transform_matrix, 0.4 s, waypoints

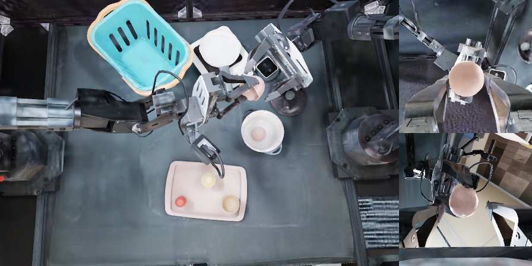R 98 -129 258, -68 72 16, -73 -63 -28, 61. L 86 -106 261, 22 -96 -16, -13 13 -98, 46. Camera -94 4 739, 20 -2 -98, -4 -100 1
right matrix: 0.104 -0.728 -0.677 0.098 0.303 -0.625 0.719 -0.129 -0.947 -0.281 0.156 0.258; gripper: 0.061
left matrix: -0.968 -0.132 0.215 0.086 -0.232 0.132 -0.964 -0.106 0.099 -0.982 -0.159 0.261; gripper: 0.046

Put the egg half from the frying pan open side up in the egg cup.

right matrix: 0.136 -0.716 -0.685 0.126 0.226 -0.650 0.725 -0.160 -0.965 -0.254 0.073 0.249; gripper: 0.062
left matrix: -0.897 -0.441 0.021 0.016 -0.196 0.356 -0.914 -0.073 0.395 -0.824 -0.406 0.240; gripper: 0.035
